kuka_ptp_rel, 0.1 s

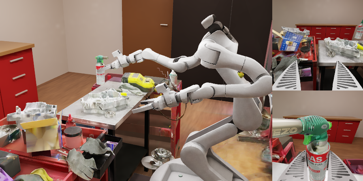R joints -15 -18 -8 -77 19 -41 5, 860 -262 175, 92 12 -38, 13 -99 0, 71. L joints 127 -4 -9 -163 -6 18 -7, 338 261 147, 93 0 -37, 0 -100 1, 119. Camera -211 1664 797, 35 -87 -34, -93 -37 0

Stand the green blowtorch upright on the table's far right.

R: PTP_REL {A1 0.06, A2 -0.49, A3 0.56, A4 0.48, A5 0.01, A6 0.14, A7 0.01}
R: GRIP(29.7)
